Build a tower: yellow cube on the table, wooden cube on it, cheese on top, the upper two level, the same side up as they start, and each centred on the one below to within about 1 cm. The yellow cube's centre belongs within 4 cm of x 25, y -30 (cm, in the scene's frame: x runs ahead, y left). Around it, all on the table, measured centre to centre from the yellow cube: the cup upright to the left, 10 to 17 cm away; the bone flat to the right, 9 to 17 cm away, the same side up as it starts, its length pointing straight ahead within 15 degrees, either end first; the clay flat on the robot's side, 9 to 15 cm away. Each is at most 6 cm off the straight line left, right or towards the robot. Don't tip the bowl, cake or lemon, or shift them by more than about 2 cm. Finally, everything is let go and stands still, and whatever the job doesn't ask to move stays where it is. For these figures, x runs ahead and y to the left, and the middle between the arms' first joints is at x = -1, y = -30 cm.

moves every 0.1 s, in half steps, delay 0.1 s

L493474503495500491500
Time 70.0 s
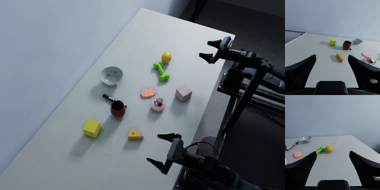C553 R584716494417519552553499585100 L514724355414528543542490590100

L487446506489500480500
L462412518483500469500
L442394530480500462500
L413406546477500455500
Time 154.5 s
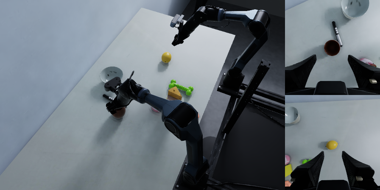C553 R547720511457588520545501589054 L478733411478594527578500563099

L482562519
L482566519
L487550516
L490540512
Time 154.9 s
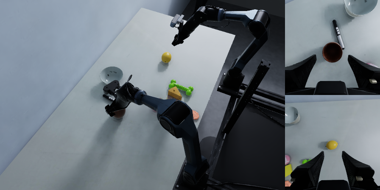C553 R547720511457588520545501589054 L475742414478594527577500564099

L492534513
L492530511
L494528509
L495520507
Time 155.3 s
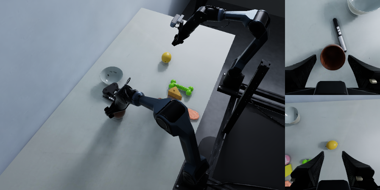C553 R547720511457588520545501589054 L473748415478594527577500564099

L497516508
L497516508
L497516508
L495516507
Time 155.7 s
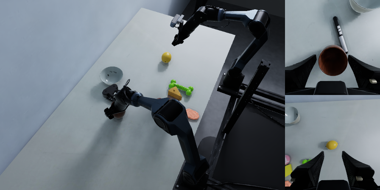C553 R547720511457588520545501589054 L473751416478594527577500564099

L497510508
L497504506
L499500506
L497496504502500500460
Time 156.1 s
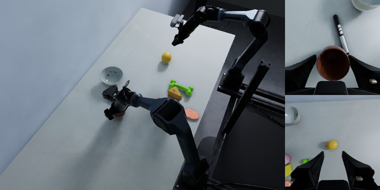C553 R547720511457588520545501589054 L472753416478594526577500564099

L497496504502500500460
L497496504502500500465
L499496506500500500475
L499496506500500500475
